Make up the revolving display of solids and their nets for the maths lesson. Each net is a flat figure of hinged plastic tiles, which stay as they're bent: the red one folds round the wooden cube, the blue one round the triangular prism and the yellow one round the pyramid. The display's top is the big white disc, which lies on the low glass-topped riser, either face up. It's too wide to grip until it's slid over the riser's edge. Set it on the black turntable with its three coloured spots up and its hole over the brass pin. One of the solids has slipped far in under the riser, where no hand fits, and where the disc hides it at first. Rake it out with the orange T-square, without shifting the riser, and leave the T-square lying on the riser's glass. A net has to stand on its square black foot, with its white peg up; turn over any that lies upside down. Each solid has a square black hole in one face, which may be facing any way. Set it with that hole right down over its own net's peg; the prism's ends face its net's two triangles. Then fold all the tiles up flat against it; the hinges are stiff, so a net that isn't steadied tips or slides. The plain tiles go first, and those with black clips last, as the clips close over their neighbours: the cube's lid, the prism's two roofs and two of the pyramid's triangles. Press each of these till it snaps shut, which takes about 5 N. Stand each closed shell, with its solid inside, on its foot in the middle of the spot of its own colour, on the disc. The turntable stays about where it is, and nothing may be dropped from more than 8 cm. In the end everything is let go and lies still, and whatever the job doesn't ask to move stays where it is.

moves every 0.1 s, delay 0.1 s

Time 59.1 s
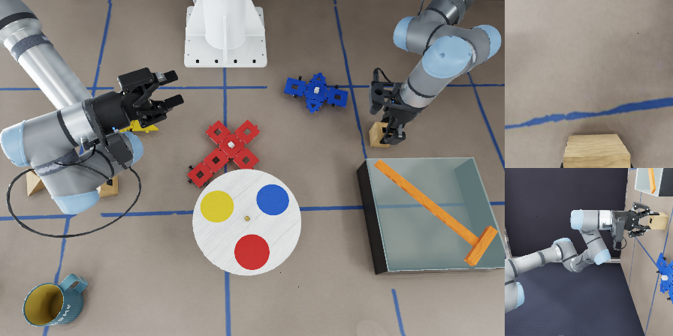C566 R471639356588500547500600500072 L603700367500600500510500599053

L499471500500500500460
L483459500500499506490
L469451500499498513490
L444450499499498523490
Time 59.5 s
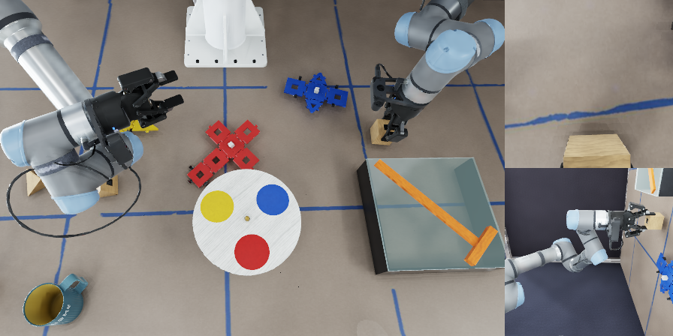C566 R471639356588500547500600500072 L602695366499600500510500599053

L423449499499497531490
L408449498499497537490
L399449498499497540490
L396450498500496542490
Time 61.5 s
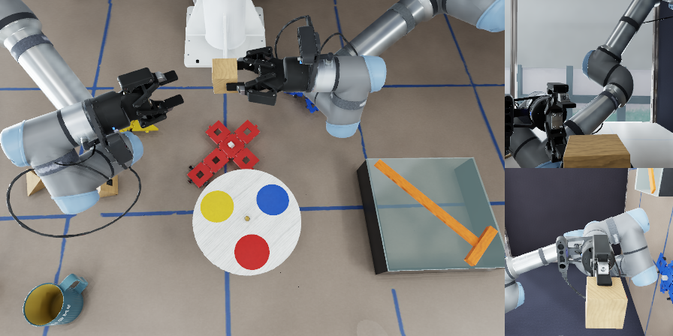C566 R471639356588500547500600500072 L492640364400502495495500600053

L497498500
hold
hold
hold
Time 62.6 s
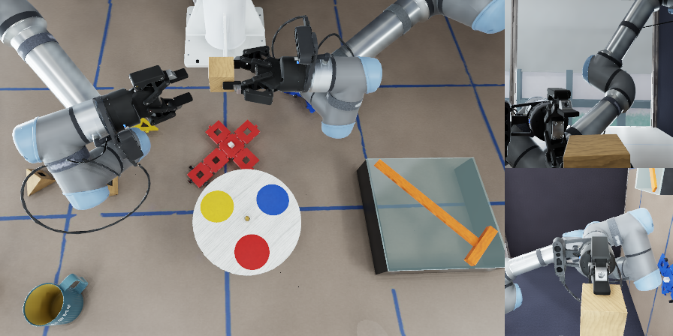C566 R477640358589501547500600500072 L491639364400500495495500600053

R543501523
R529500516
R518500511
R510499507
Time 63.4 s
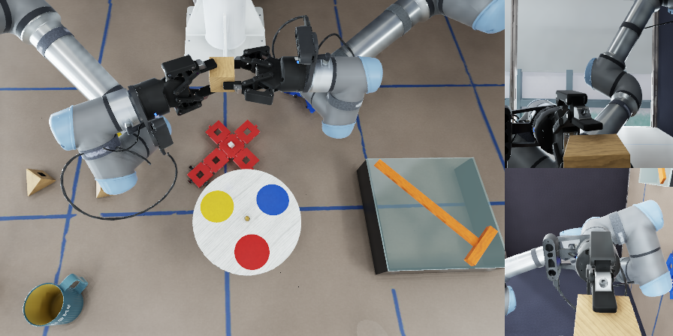C566 R489640365588501547500600500072 L491639364400500495495500600053

hold
hold
hold
hold
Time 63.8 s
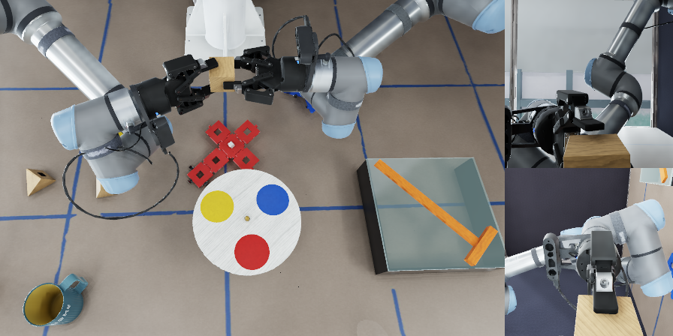C566 R490640365588500547500600500072 L491639364400500495495500600053

R499500500500500501460
R499500500500500501460
R499500500500500501460
hold
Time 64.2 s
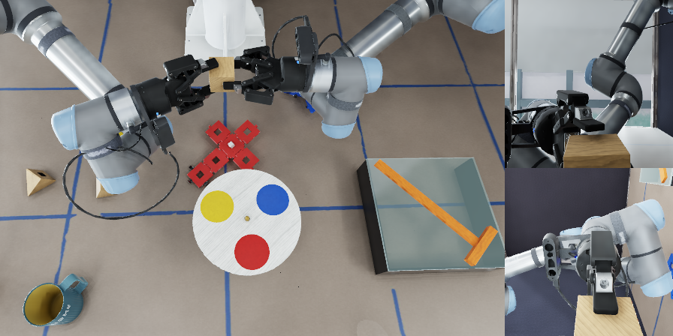C566 R490640365588501547500600500064 L491639364400500495495500600053

R498501499500500500460
R498501499500500500460
R498501499500500500460
R499501499500500500460
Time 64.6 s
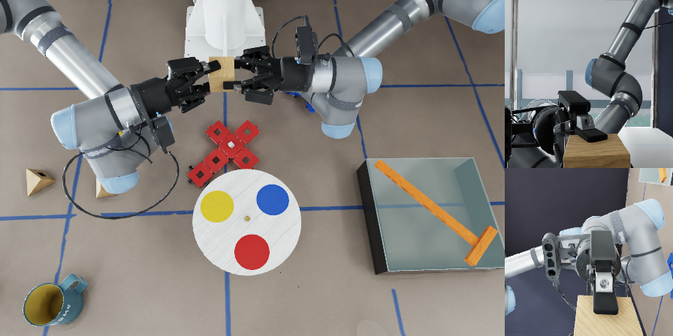C566 R490640365588501547499600500053 L491639364400500495495500600053

R499501500
hold
L501500501500500500523
L501500501500500500523
L520500502500500500523
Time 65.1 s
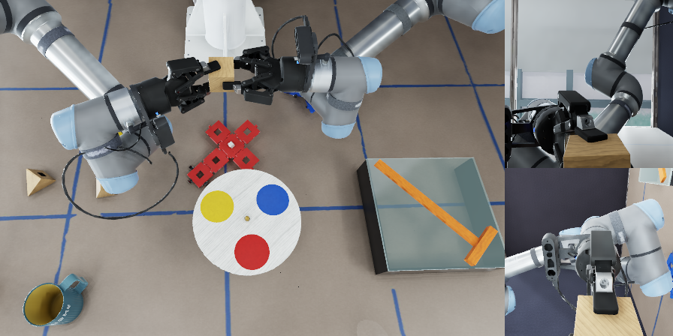C566 R490640365588501547499600500053 L491639364400500495495500600053

L539501503500500500523
L551519508505496490519
L556536513509492480500
R504512497506501515490 L554561520514483468500
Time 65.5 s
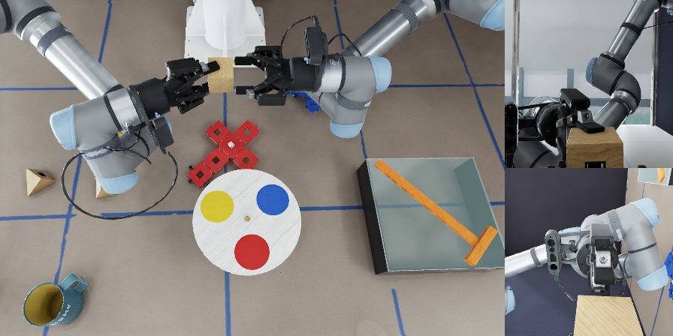C566 R489640365588501547499600500053 L498641365400502494494499600076

R506525494513501530490 L551579525518476459500
R509537492518504544490 L548592530519468455500
R509546490522506553490 L548600532519463453500
R509550489523510557490 L549603534515457454500
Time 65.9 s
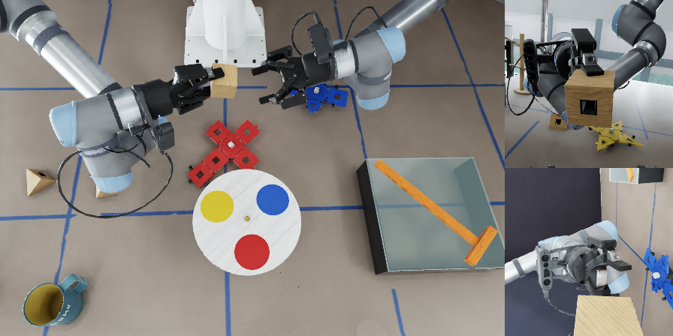C566 R491645364587515546479597508053 L509658370408534478474490596075

R508552489524514559490 L550604534511453455500
R507552489522518560490 L540578527506464466500
R507553490521522560490 L529551520503475477500
R506554490519526561490 L518527513501487487500
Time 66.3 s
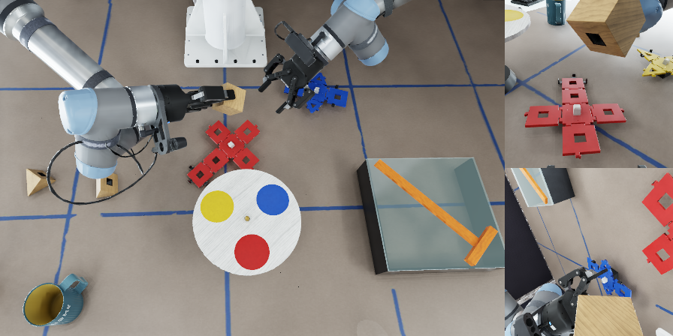C566 R494657361577546544440575528053 L519682376439566456439495579075

R506557491518530563490 L509512507500494494500
R505560491515535565490 L505505504500497497500
R504562491513539567490 L502502502
R501564493510536560490
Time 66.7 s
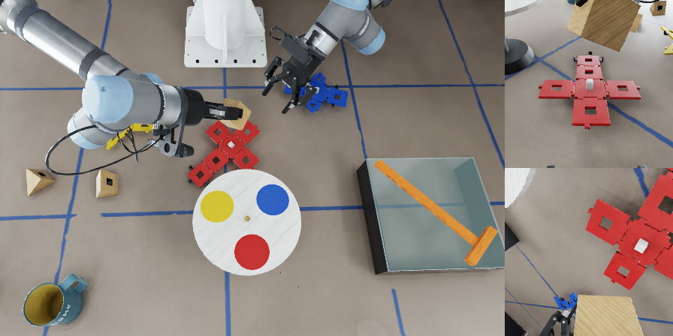C566 R497667358562569538423542549053 L523687379448571452432500573075

R499564495507532552490
R498549498504524539490
R497533501502515526490
R498518502501508514490
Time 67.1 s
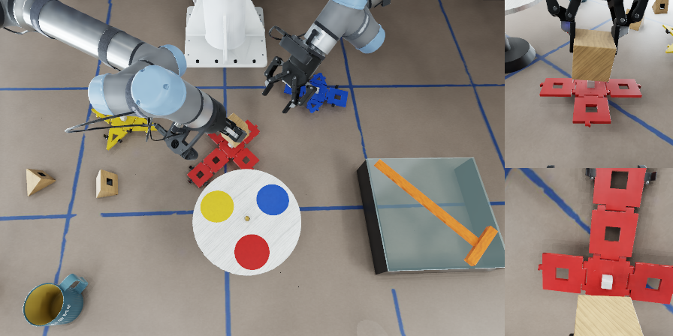C566 R497681356538588530429507570053 L523687379449571451432501573075

R500508502501504507490
R501503502500501503490
R502501502
R502500502
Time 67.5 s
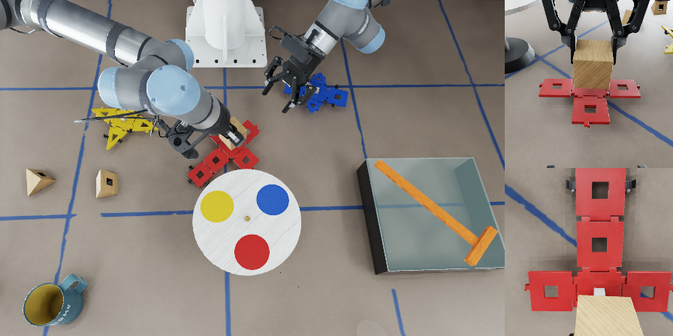C566 R497684356531591529432500573053 L523687379448571452432500573075

R502500501
hold
hold
hold
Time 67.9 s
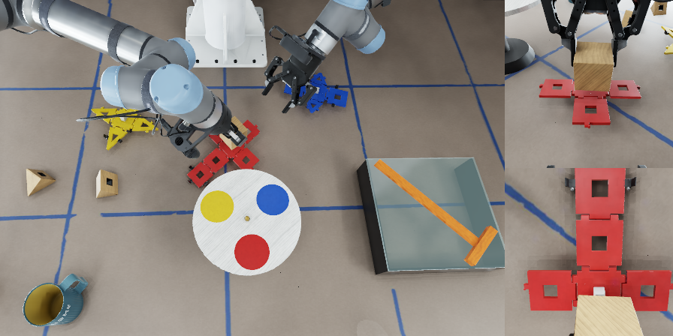C566 R497684356530591529432500573053 L523687379448571452432500573075

hold
hold
L493501493500500500460
L486501486500500500460
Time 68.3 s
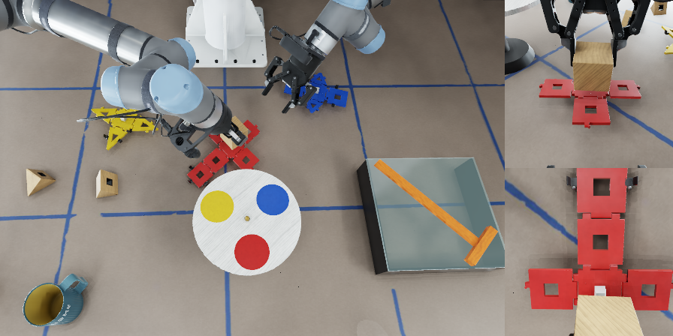C566 R497684356531591529432500573053 L523687379448571452432500573075

L480502479500500500460
L475502475
L473503473500500500460
L472503472500500500460
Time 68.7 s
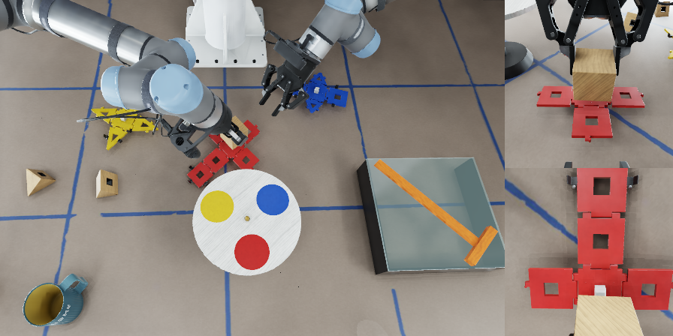C566 R498684356531591529431500573053 L518688375448571452432500573041

L471503471500500500465
L471503471500500500465
L477507477500500500476
L484512484500500500491
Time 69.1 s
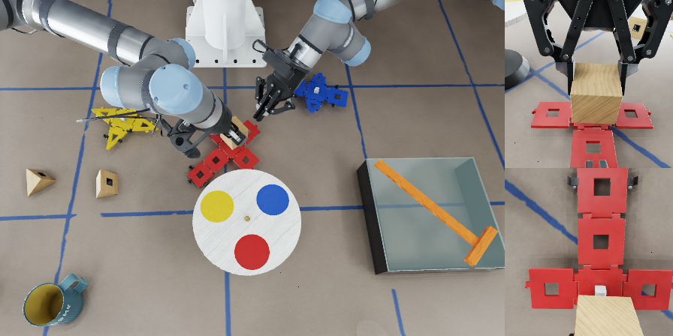C566 R497684356531591529432500573053 L512688368448571451432500573005

L491514491
L496514497
L500513500
L501512502
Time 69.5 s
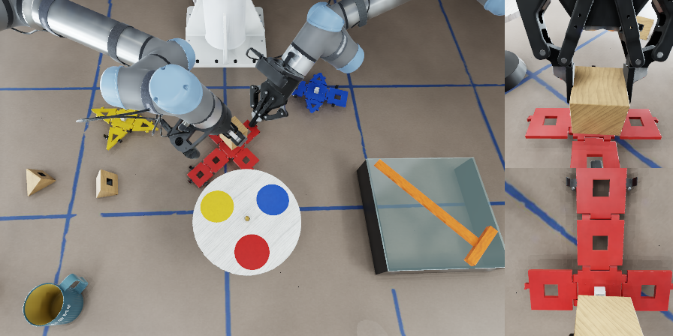C566 R497684356531591529432500573053 L509691365449571451432500573000

L502512503
L502512504
L501509503
L501506502
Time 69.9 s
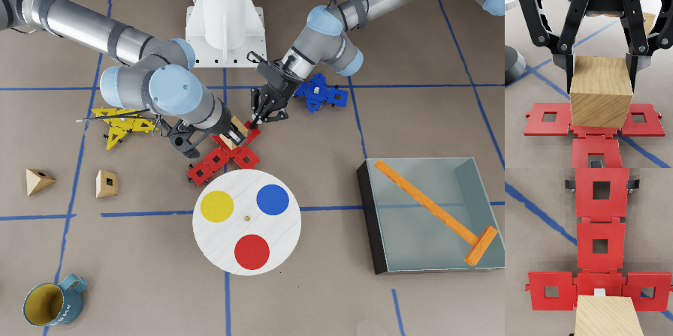C566 R497684356531591529432500573053 L509694365449571451432501573000

L500503502
hold
hold
hold
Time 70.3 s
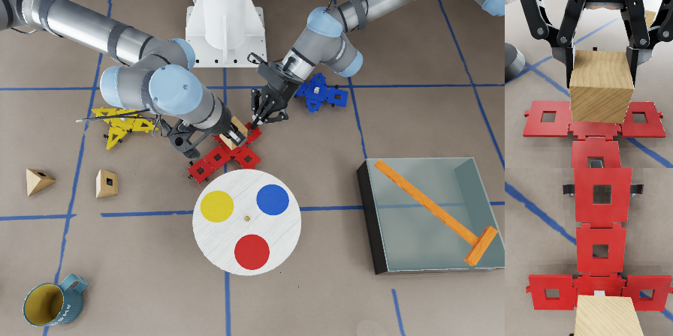C566 R497684356531591529432500573053 L510696366449571451432501573000

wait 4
R500503499500497500490
R499507498500495500490
R499511498500495500490
R500513498500496500490
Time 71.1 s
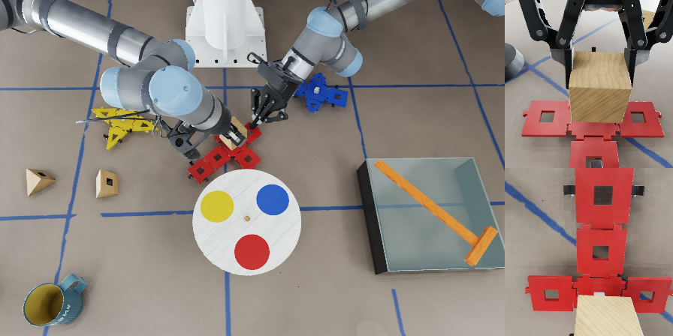C566 R497685356530591529430500572053 L509696366448571452432500573000

R501514499
R501515499
R502514501
R502514501
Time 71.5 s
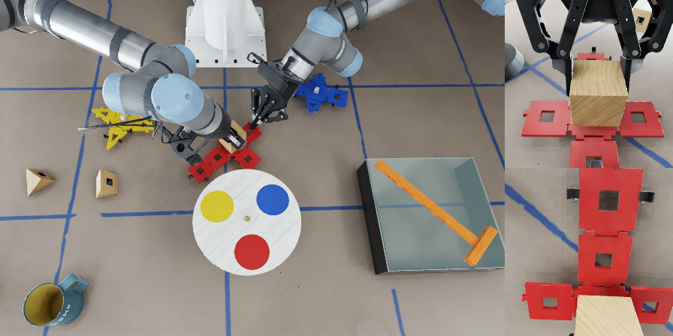C566 R497688355529591530429500570053 L509696366448571452432500573000

R501510501
R502507501
R502503501
R502502500
